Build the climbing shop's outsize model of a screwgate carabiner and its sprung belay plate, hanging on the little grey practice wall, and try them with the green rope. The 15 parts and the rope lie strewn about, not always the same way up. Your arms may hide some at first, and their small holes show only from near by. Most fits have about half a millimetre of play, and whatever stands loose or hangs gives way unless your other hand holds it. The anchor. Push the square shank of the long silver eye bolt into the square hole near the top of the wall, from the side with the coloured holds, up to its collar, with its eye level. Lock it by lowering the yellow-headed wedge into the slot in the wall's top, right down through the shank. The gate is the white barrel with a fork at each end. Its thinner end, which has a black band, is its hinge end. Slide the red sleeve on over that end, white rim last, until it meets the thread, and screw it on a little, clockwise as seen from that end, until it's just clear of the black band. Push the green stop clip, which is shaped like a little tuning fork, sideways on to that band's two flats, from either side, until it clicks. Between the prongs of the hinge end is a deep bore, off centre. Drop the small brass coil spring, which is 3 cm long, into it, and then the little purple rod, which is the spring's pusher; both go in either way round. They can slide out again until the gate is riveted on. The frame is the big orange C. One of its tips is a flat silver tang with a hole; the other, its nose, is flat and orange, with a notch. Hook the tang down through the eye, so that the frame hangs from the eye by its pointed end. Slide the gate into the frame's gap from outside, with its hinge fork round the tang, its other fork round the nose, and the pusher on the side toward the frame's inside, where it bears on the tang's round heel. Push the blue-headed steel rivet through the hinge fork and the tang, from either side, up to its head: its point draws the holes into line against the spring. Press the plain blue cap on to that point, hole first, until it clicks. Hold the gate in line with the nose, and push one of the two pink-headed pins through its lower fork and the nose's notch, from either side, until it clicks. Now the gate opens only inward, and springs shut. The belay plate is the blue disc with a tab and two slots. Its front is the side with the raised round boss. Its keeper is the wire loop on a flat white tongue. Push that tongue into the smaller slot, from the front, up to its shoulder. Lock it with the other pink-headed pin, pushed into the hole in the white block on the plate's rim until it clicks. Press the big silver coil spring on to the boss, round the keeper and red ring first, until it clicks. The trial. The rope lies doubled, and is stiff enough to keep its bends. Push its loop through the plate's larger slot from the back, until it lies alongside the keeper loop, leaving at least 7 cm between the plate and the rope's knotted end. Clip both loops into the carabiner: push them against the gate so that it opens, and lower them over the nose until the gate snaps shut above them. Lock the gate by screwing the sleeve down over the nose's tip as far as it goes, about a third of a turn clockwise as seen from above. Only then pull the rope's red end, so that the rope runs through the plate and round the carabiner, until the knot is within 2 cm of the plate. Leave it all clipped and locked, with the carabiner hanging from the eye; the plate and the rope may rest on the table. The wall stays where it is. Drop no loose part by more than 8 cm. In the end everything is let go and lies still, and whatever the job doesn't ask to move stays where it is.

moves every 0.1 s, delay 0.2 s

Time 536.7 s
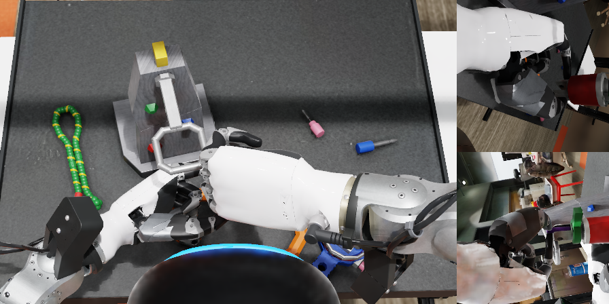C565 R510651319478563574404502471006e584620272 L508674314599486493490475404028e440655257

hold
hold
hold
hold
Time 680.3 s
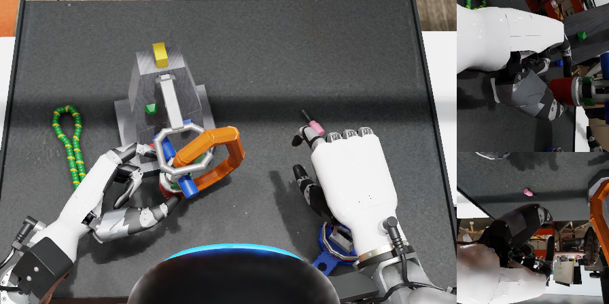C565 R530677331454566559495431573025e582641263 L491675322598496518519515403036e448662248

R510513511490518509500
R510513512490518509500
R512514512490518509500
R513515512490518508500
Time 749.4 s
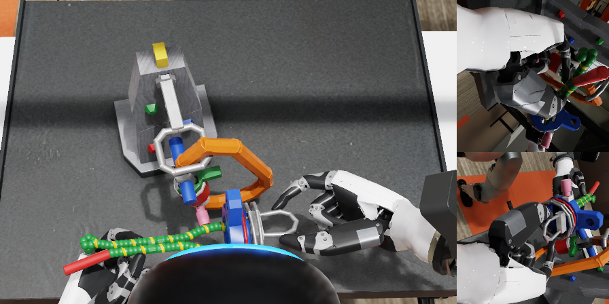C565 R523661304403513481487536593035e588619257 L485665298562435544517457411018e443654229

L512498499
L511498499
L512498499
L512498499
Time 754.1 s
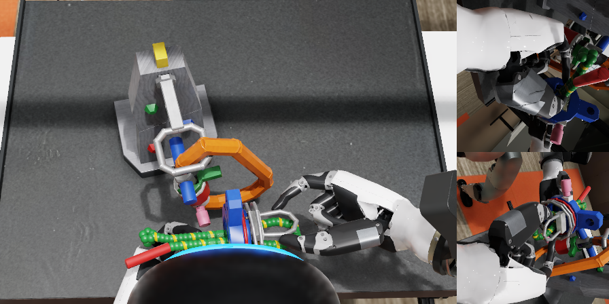C565 R523661304403513481487536593035e588619257 L500665300562434543516458411020e451660231

L500500500500500500505
hold
hold
L496504497500500500505
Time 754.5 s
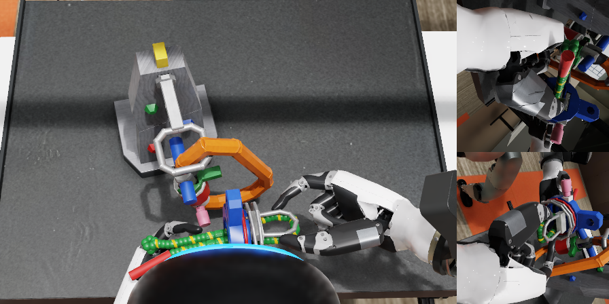C565 R523661304403513481487536593035e588619257 L500665300562434543516458411026e451660230

L492508495500500500505
L492508496
L491510498499499500506
L492509498499499500506
L491510498499498500505
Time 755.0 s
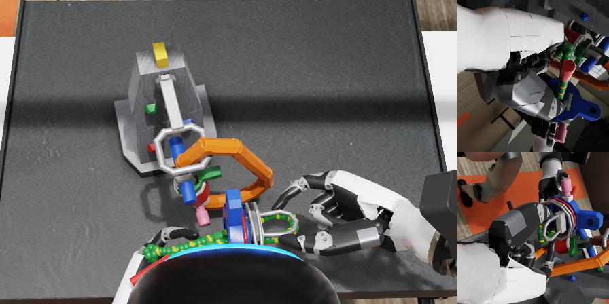C565 R523661304403513481487536593035e588619257 L499666298562433541515458410029e451660230

L491509497
L491508497
L492508498
L493507499
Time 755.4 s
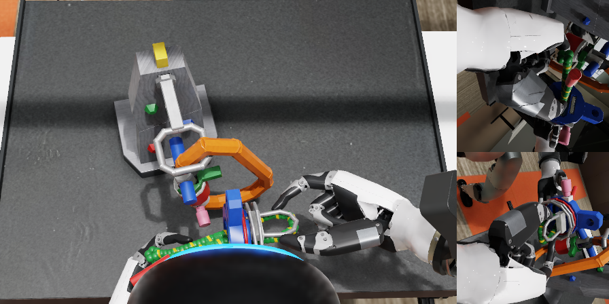C565 R523661304403513481487536593035e588619257 L497668297562433542515458410031e451660230

L495506500
L496504500
L497503501
L497502501
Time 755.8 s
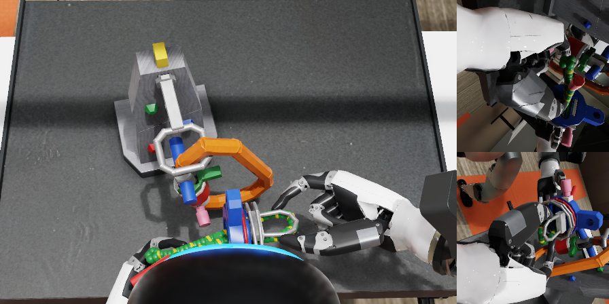C565 R523661304403513481487536593035e588619257 L496669296562433542515458410031e451660230

L497503501
L497503501
L497503501
L497503501
L497503500
L498502500
L498501500
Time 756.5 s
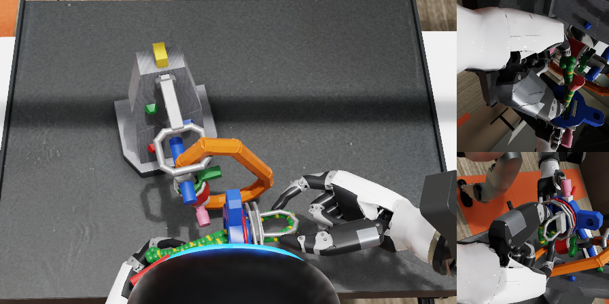C565 R523661304403513481487536593035e588619257 L496669296562433542516458411031e451660229

L499501501
L499501501
hold
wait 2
L499507496
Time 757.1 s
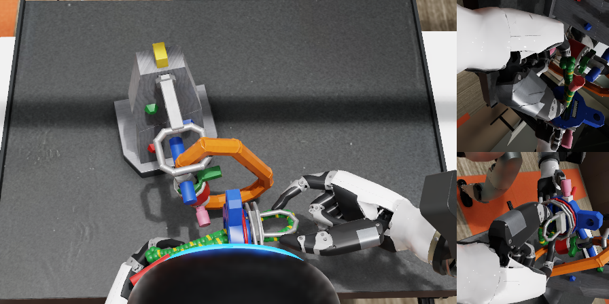C565 R523661304403513481487536593035e588619257 L496670296562434543516458411031e452660229

L499513493
L499518490499500500506
L498520489499500501506
L493518490500501502506
L488516491500501503505
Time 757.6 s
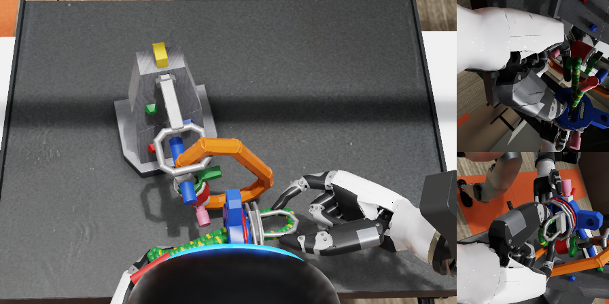C565 R523661304403513481487536593035e588619257 L496674294561433542516458411033e453661229

L475510495501502506505
L464505497502503509505
L468503500502502508500
L467502501501502507505
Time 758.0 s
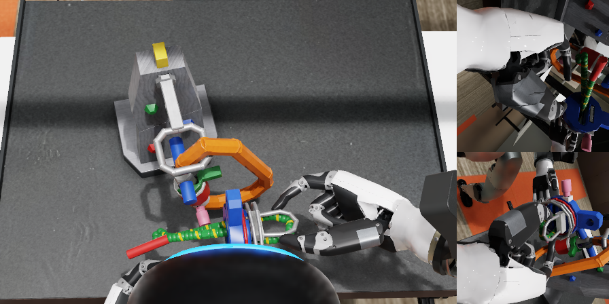C565 R523661304403513481487536593035e588619257 L489677291567437538515461409035e452660229

L463501501502502508500
L464502501501502508500
L463501502502501508505
L460501502502502509500
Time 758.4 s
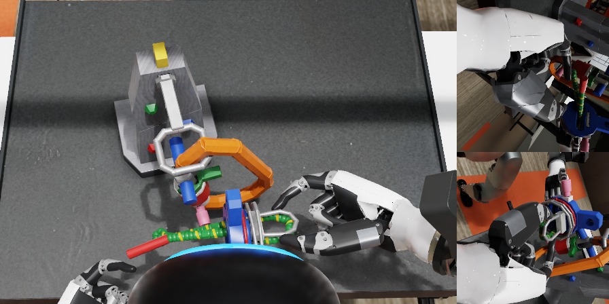C565 R523661304403513481487536593035e588619257 L478677290574442534514465407037e445657231

L467501503502501507500
R497505494502501500490 L477501503501500507500
R494510488504503500490 L485500504502501508500
R490513484506503499490 L489500506504503513500
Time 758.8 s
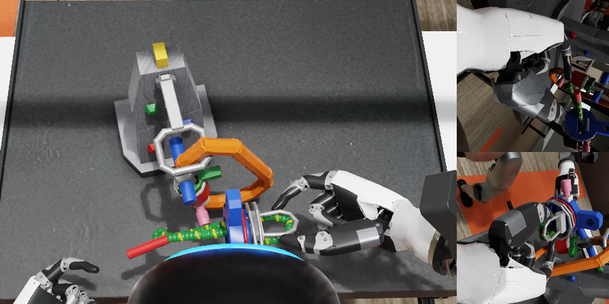C565 R523661304402513482488536593035e588620256 L470677290580447529513468406038e441654233

R488513483507503499490 L492500507505505517500
R487514485507503499490 L496499507506507521500
R487515485507503500490 L498499508507507522500
R486516486508503500490 L501497509507507520500
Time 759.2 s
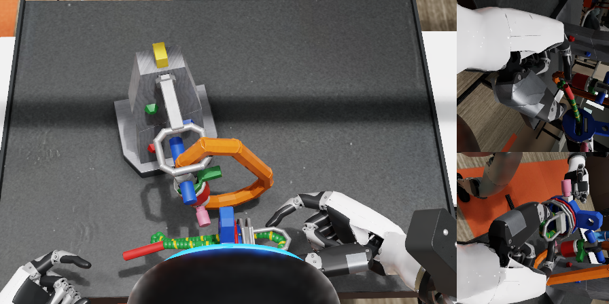C565 R520667299402515489494530595035e588623254 L468677292589460521512474404038e438652236

R486517486508503499490 L502498508507506518500
R486518488508504498490 L501497508506506517500e491488505
R487520490508504498490 L501497509507506517500
R486522491508504498490 L500496510507506518500
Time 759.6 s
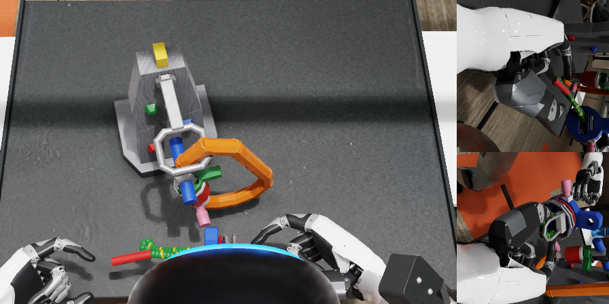C565 R516672296401515497500522598035e588631252 L469677293597480510506483402038e434647239

R486522491507504498490 L500497511507505518500
R486522493507504497490 L500496511507505517500
R486522494507504497490 L500496511507505516500
R486522496507504498490 L500495512507506517500
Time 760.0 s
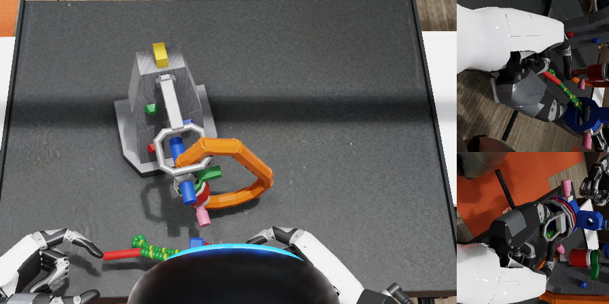C565 R512679295402516506508513599035e584641249 L471677295600499500500489401038e431642241

R486522496507503498490 L500495512507505517500
R486521500507503498490 L501494513508506518500
R486518502507503499490 L502494514508506519500
R489511499505501499490 L503494514508506519500
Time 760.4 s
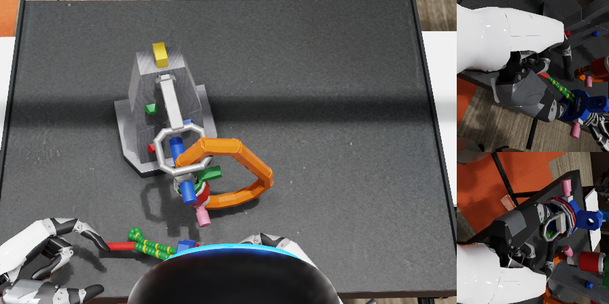C565 R508687297403518515516504599035e579649247 L472677296598519491492494401038e429636244

R493504496 L505494514508505517500
R494499493 L506495513507504512500
R493497494500497501490 L507495513506502509500
R493497494500497501490 L509497512505500505500
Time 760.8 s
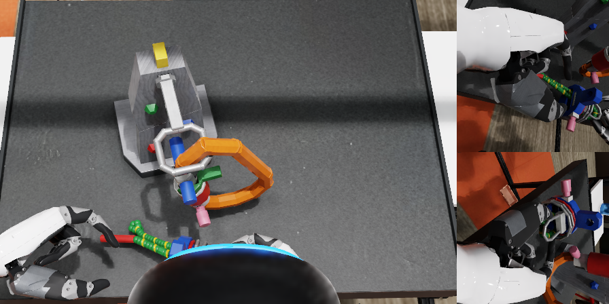C565 R507690298404519518519500598035e576653247 L475677298591539484483497401039e427630247

R493497494500497502490 L511497510504499503500
R493497493 L511497510503499501500
R493496494 L509497508
R493497494 L506497509502498501500
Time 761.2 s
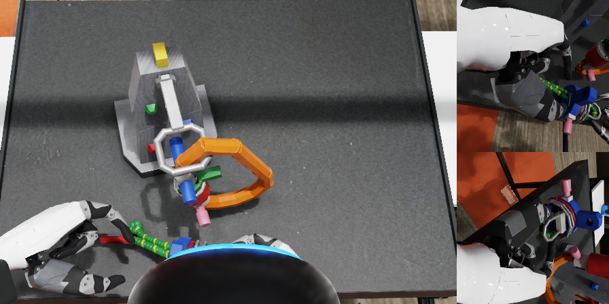C565 R507690298404520518518500598035e576653247 L480677299589543483482499402039e427629248

R493497494 L505497508502498501500
R493497494 L505497509503498501500
R494497494 L506497509503498501500
R493496494 L506497509503498500500
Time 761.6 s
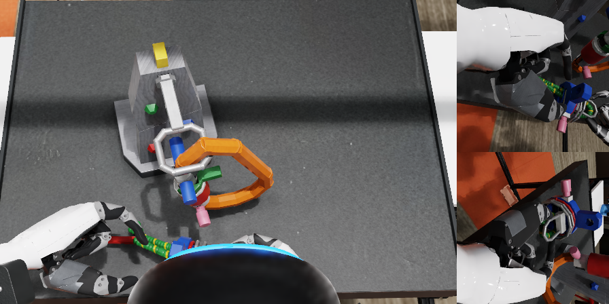C565 R507691298404520518518500598035e576653247 L483678299589543483482498402039e427630248

R493496494 L502496509
R493497494 L499495508
R493496494 L497495508
R493496494 L497495509
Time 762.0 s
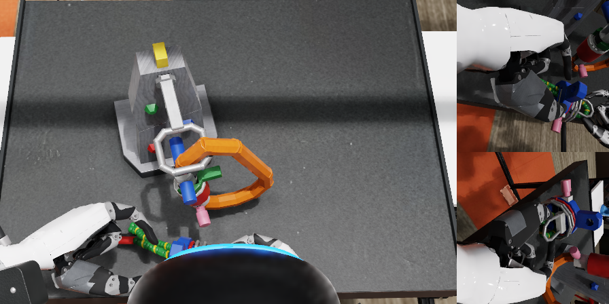C565 R507691298403519518518500598035e576653247 L485678299589543483482499402039e427631248

R493497494 L497495509
R493497494 L497495508
R493496494 L496495508
R494496494 L497495508
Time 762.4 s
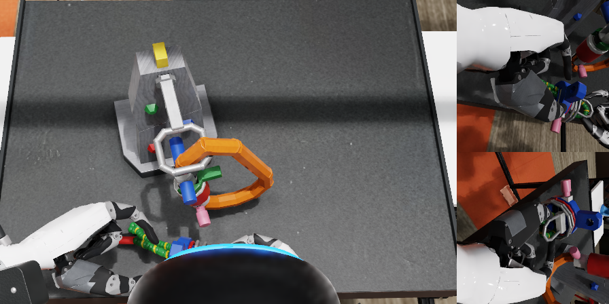C565 R507691298403519518518500598035e576654247 L485678299589543483482499402039e427631248

R494496494 L496495508
R493496494 L496495508
R493496494 L496495508
R493497494 L496495509
R493496494 L496495509
R493496494 L496495509
R493496494 L496495508
R493497494 L496495509
R493497494 L497495508
R493497494 L497496507
R494496494 L497496506
R494497494 L497496507
R494496495 L497496507
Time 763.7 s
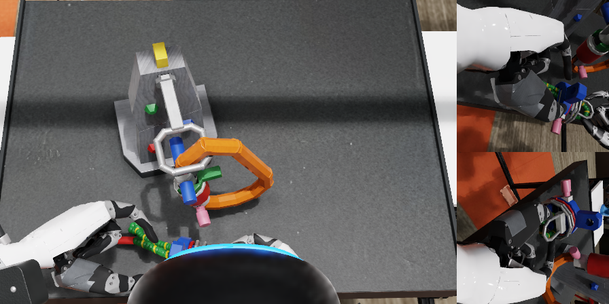C565 R507691298403519517518500598035e576654247 L485678299589543484482499402039e427631248

R494496495 L497496507
R495496496 L497496506
R495497496 L497496506
R495497496 L498496505
R495497496 L498497505
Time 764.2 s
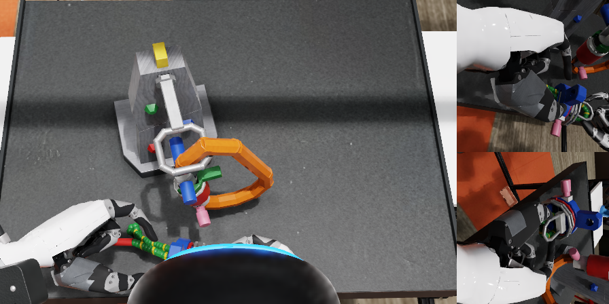C565 R506690298403519517517500598035e576654247 L485678300589543484482500402039e427631248

R495497496 L498497504
R495497496 L498497504
R495497496 L498497504
R495497496 L498497505
R496497496 L498497504
R497497498 L499498503
R498498499 L499498503
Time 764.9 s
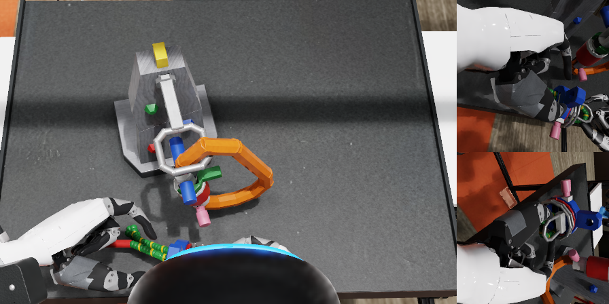C565 R506690297403518516517501599035e576654247 L485678300589543485483500402039e427631248

L499498503
L499498503
L499498503
L499498503
L499498503
L499498503
L499499502
hold
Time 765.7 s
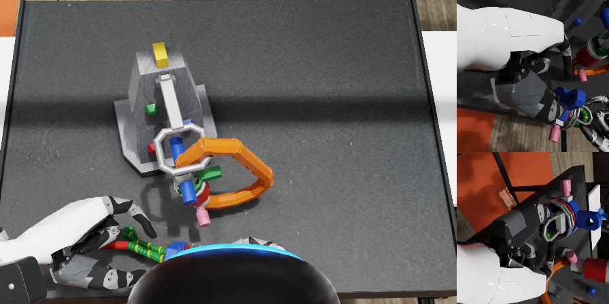C565 R505690297403518516516501599035e576654247 L485677301589543485483501401039e427631248

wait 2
L505503500499500500496
L509506499
L512508496498501499500
L512508494
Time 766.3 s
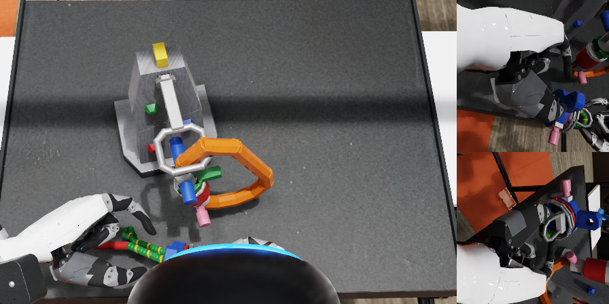C565 R505690297403518516516501599035e576654247 L485678302589543486484501401039e427632248

L511506495498501500500
L510505496
L507504496
L508504496
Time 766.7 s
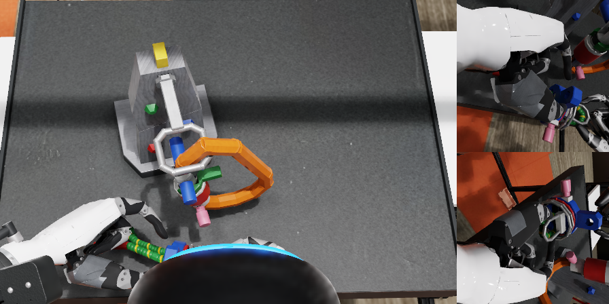C565 R505690297403518516516501599035e576654247 L488680301589542485484498401039e428634249

L509504496
L509503496
L506502497
L504501497
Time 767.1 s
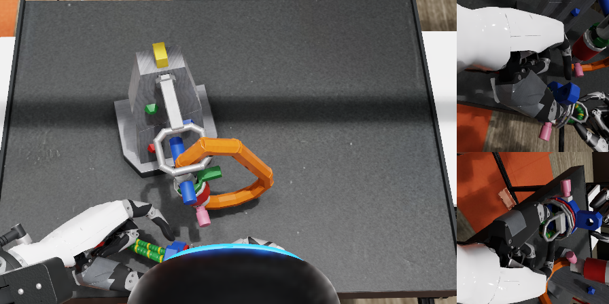C565 R505690297403518516516501599035e576654247 L490681300589542485484498401039e428635249

L503500497
L503500497
L503500497
L503500497
L503500497
L503500497
L503500497
L503500497
L502500498
L501500498
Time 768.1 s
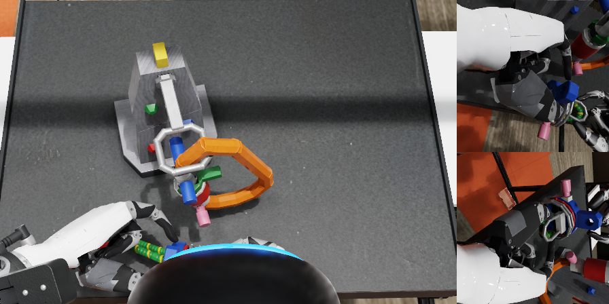C565 R505690297403518516516501599035e576654247 L491681300589542484484498401039e428636249

hold
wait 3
L501500500500500500461
L501500500500500500461
L500500500500500500480
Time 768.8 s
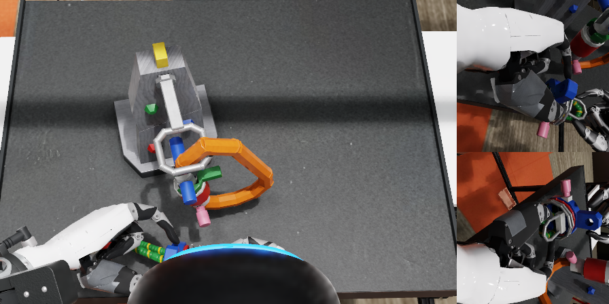C565 R505690297403518516516501599035e576654247 L491681300589542484483498401025e428636249

L500500500500500500480
L500500500500500500480
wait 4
R500500500500500500518
R500500500500500500518
R500500500500500500512
